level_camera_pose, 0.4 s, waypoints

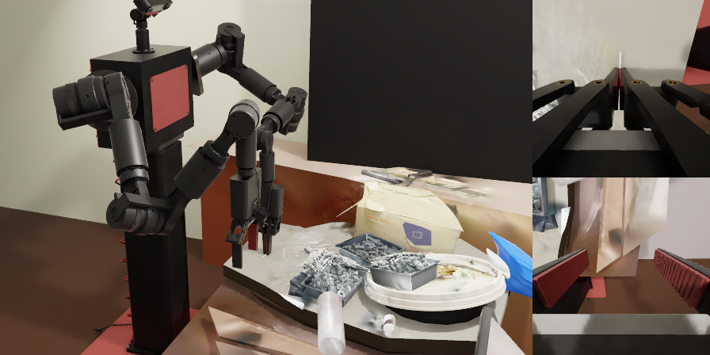R -50 695 1338, -2 100 2, -35 1 -94, 86. L 3 897 1791, 0 100 0, -90 0 43, 1. Camera 912, 0 34 94, 100 0 0
R488674584498600502465501406086 L501724698500600500410500543001

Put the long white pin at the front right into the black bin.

L501721698500600500410500543000
